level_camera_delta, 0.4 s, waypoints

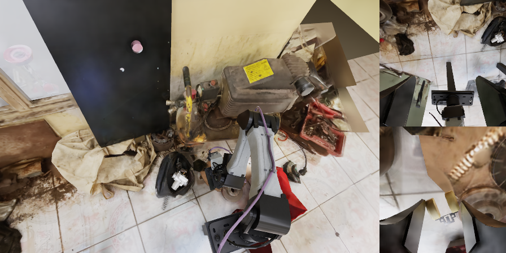R 263 934 211, -7 94 32, 94 -5 34, 51. L -332 245 145, -13 88 45, 96 0 28, 87. Camera 1014, 13 87 47, 99 -14 0

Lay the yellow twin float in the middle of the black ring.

R571497558530563498459 L500500500
